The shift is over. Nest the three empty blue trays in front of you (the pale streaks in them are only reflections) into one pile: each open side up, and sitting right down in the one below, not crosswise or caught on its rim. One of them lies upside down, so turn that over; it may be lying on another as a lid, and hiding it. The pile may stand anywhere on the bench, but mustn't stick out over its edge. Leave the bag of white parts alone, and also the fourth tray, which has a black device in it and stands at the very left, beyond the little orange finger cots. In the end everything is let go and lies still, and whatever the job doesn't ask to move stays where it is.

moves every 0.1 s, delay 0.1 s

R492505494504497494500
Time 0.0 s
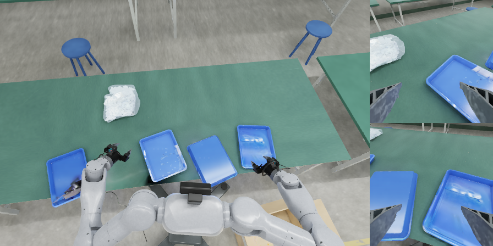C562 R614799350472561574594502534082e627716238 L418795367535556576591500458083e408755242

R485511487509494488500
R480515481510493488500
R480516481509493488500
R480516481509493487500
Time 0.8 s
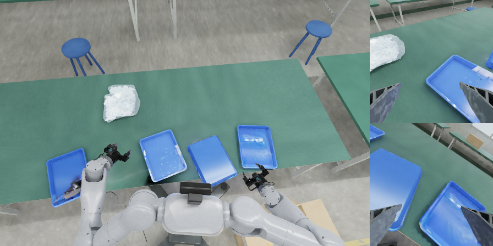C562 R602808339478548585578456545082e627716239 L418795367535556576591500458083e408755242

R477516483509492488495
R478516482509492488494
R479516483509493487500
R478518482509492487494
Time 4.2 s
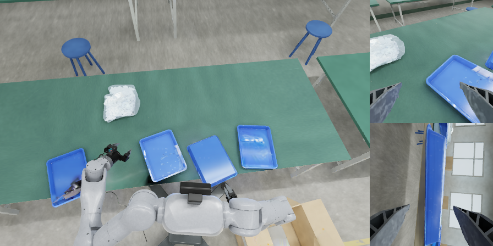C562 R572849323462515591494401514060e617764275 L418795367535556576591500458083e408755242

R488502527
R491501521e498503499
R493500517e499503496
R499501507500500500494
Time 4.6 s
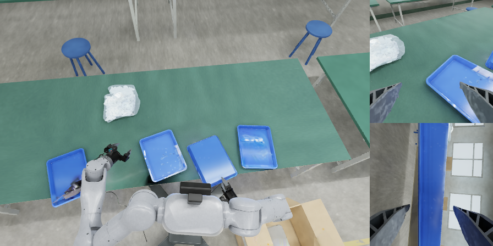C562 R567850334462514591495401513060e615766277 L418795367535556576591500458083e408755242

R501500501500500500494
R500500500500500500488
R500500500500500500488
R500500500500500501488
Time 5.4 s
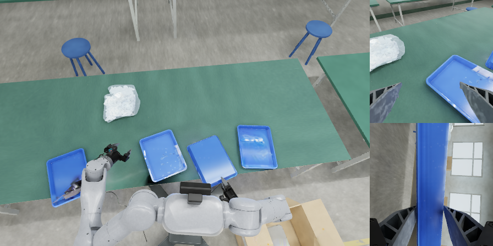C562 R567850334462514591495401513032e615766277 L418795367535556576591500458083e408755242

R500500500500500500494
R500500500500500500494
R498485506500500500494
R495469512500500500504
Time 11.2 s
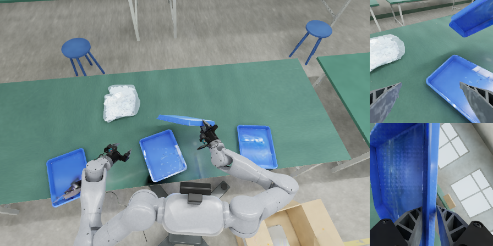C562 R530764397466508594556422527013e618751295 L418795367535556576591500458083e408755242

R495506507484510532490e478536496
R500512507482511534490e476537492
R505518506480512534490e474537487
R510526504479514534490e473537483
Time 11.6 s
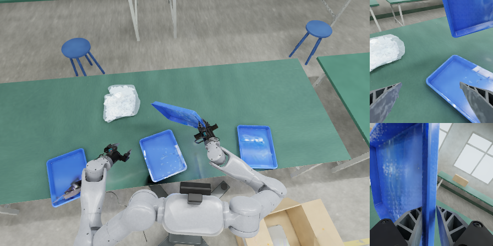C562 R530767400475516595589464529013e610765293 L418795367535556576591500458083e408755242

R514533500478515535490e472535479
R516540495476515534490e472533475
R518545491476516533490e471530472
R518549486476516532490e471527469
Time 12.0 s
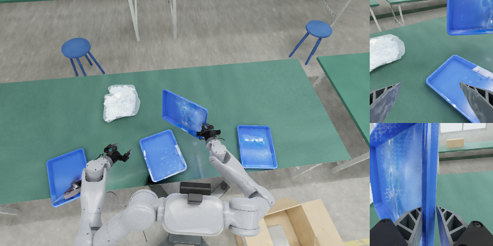C562 R538783400484540590597524507013e597779284 L418795367535556576591500458083e408755242

R518552480475516532490e471523467
R517552476476516530490e472519466
R515551472478515528490e473515467
R513548469479514526490e474512467
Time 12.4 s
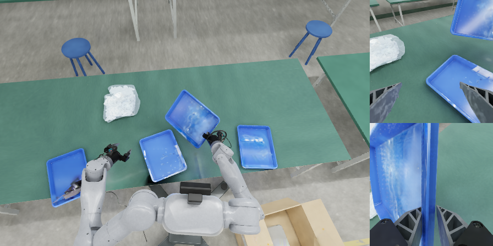C562 R544801392482559578579556476013e587786273 L418795367535556576591500458083e408755242

R512545467480514524490e476509469
R509539468483513521490e478506472
R507533470485511519490e481504475
R505527473487509516490e484502479
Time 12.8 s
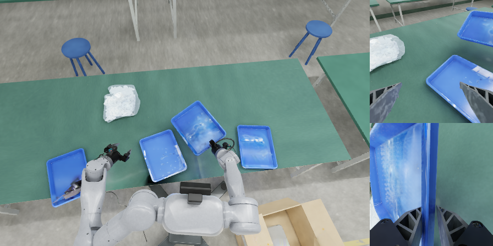C562 R549818379474571565551568447013e579790262 L418795367535556576591500458083e408755242

R504521477490508512490e487501483
R502515483494506509490e490500486
R501508490497503506490e494500492
R499503496499501503490e498500497
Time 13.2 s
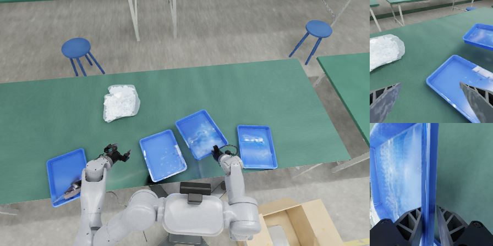C562 R551826371468575559534567434013e574790256 L418795367535556576591500458083e408755242

R498500500
R498499500
R498498500
R498498501
R498498501
R499499501
hold
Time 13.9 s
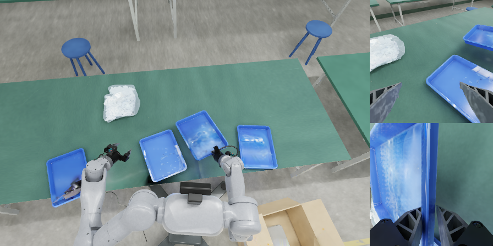C562 R550827371467574558533567433013e573790255 L418795367535556576591500458083e408755242

hold
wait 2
R500515500 L503506500496497499495
R500530500501500500490 L506512499492495498495
R500540496500500500490 L510513499491495498500
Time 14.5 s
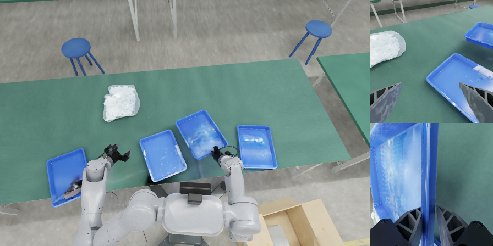C562 R550832372467573560532568435013e573790254 L419798366532560573593497462078e408755242

R500528496 L507508500494497499500
R501528497 L509510501493496498495
R501532499 L509517500489492497495
R501527497 L510511500492495498500
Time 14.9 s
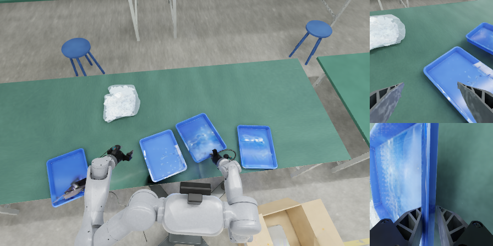C562 R550842371467572560532569435013e573790254 L421803366528567568595491470075e408757245

R501517498 L510511501491495498494
R501514501 L511518500487492497494e495504516
R501513500 L515520501487492497492e496506519
R501510499 L513522499486492498495
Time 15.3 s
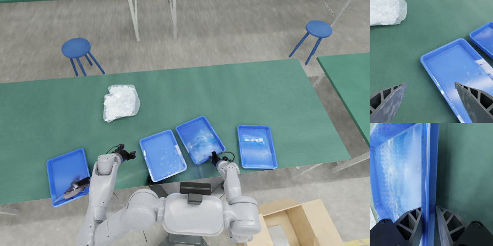C562 R550850371467573560532568434013e573790254 L425811365523579557597483485066e407759251

R501504500500501500505 L513521500486491497492
R501500501 L513520500486491497494e483486527
R499497502500500500514 L511521499485492498492e486489529
R499495503500500500512 L510522499485492498495
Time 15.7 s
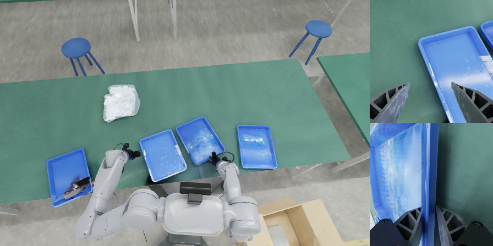C562 R550851371467573560531568434017e573790254 L430820364520589542597477504056e404759261

R500493501500500500520 L511521500486492497492
R501491498500500500513 L513521501486491497494e494495532
R506485489500500500510 L513521501486491497492e492489534
R509482483 L507519500486493499495
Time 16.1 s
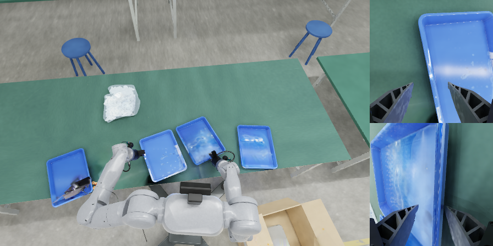C562 R550847371467572560531569435037e573790254 L435829363520594526595474520048e403759271

R509489487 L505511501492495499500
R507492489 L505507503496496499494e497493515
R507491488 L504507501495497499494e496490514
R508492488 L500506500495498500500
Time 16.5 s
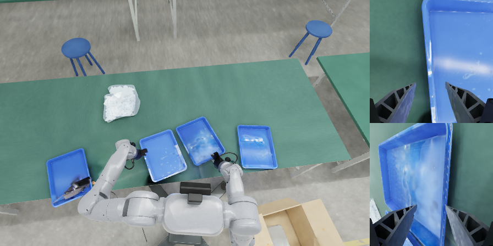C562 R552841367466572561530569435040e574789249 L438834363520597516592475530041e403758279

R507494490 L501504501497498500500
R506495491 L503504501497498499500
R505497492 L503504501498498499500e498494508
R504498494 L502503501498499499500e496491508
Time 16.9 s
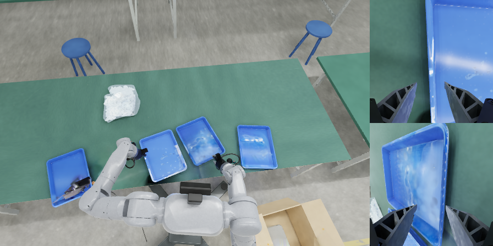C562 R554837363466572561531569435040e575788245 L439836363521597512591476534039e403757282

R504499494 L499502499
R504499495 L500501501499499500500
R504499494 L501502500498498500500
R503499495 L501502500
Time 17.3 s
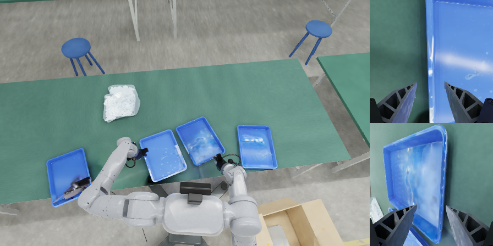C562 R555836362466572561531569435040e576787244 L439837363521597510591477536039e402755284

R503500496 L501501501e497493505
R502501497 L501501501e497493505
R502502497
R502503497
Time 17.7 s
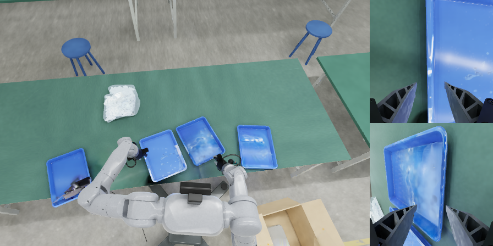C562 R555835361466572561531569435040e576787243 L440837363521597509590477537039e402754286

R502503498
R502502498
R502502499
R501502499
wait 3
R515501498497502499500 L502508500
R530501496494505498500 L503517500
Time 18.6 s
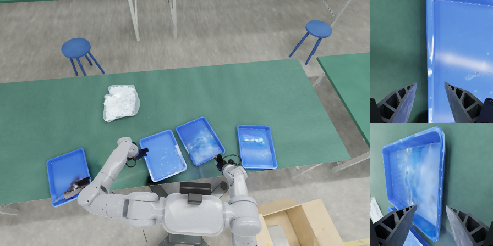C562 R557836360467574559531567433040e577787243 L439838363520597509590478537039e403755286

R538499497494507497500 L506522499
R522498499497504499500 L505514499
R522498499497504499500 L505511499
R530499497495505498500 L504512500e502500507
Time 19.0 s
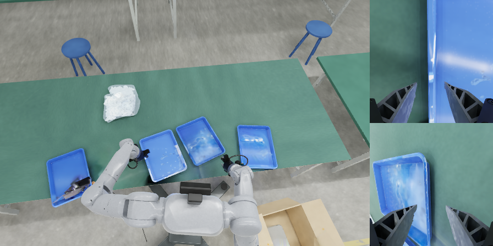C562 R568836358473578556528562426040e579787244 L440844363521597509590477537039e404758286

R538499497494506498500 L505515499e502500508
R523499499497504499500 L500509500
R524499499497504498500 L501506501
R530500497495506498500 L503506501
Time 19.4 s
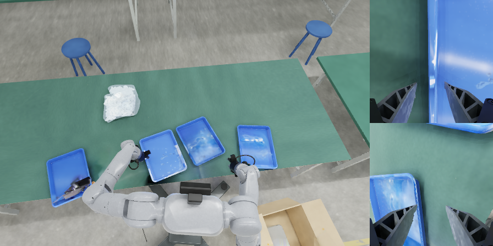C562 R579836357478583552524556421040e582786245 L441849363521597509590477537039e405758288

R538499497494507498500 L504508500
R522499499497504499500 L503505500
R524499499497504498500 L502502500499500500461e499495506
R530500497494505499500 L501500500499500500461e497493506
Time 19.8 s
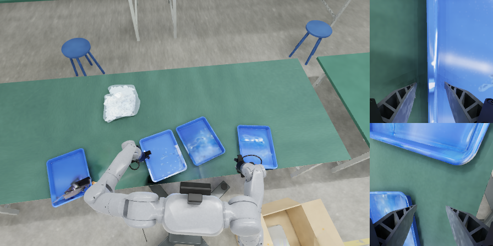C562 R591837355483587547520549415040e585786248 L442851363521597509590477537031e406759288

R538499497494507498500 L499499501500500500477
R524498500497504498500 L499500500500500500489
R522499499497504499500e518493504 L499498500502500496489
R530500497495505499500e523490506 L500496500504500491489
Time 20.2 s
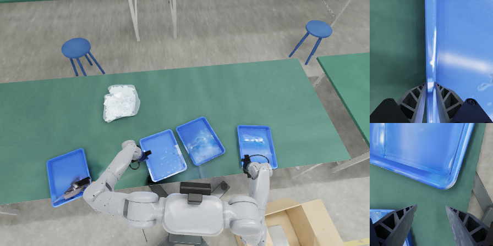C562 R602837353488590542514543411040e589785251 L443850363523597509590476537012e405758289

R539500495493506497500 L498495499504500489490
R524498499496504498500 L498498498502500494491
R523498500497504499500 L497498498502500495492e494489498
R530500497495505499500e523487507 L499496498504500491492e492487497
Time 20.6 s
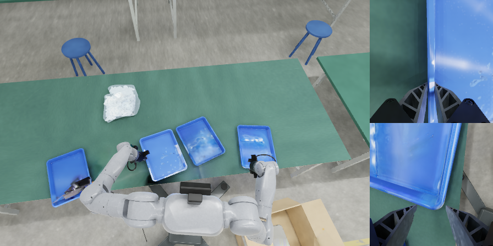C562 R613837351493593535509536407040e596782253 L443849364535593514586463535008e403755287

R538499496494507498500e529483508 L497495498504500490493
R526498497496504497500 L498498498502500494493
R524499498496503498500 L499492499502500495493
R529501496494505498500 L501484500503500492493
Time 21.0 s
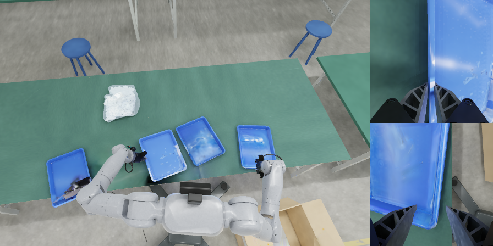C562 R625837349497596529503529404040e604777255 L443847364545588518581452533008e401752285

R537499497494506498500e523482512 L499482500504500491493
R523498500497504499500e522482506 L499489499502500494494
R512498499 L506484502501499496494e495487501
R501499500 L516473506502499494494e494484501
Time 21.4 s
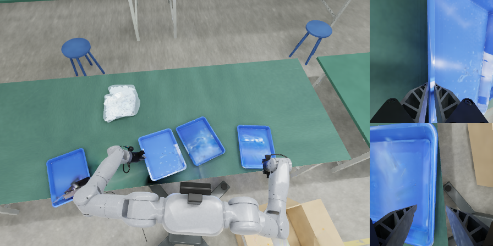C562 R635837348500597523498523403040e610772259 L443841363553582521576443531007e399749284

L513477506503501496494
Re511489498 L519490508
Re513486498 L530495512500499499494
R503500498 L540494515
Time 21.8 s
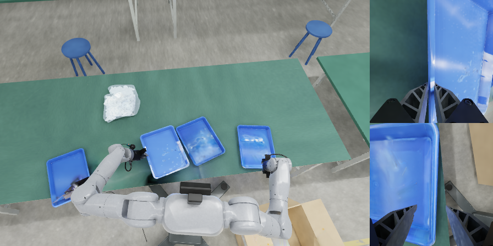C562 R635837348500597523497523403040e612771258 L449836366555581523574441531007e398746285

L539494515
R498501501 L539495515501499498494
Re510488499 L540494515
Re512486499 L540494514
